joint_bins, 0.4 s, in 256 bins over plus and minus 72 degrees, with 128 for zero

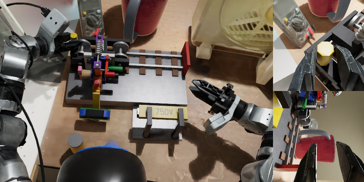R joints -41 -75 25 49 -48 -86 -37, 311 -214 143, 55 83 -1, 1 0 100, 25. L joints -85 40 -36 49 -34 38 -51, 469 90 115, 58 -65 -49, -75 -66 1, 24. Camera -3 -2 716, 46 -10 -88, -5 -99 9

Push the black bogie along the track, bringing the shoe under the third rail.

128 128 128 128 128 128 128 82 128 128 127 127 128 128 129 74
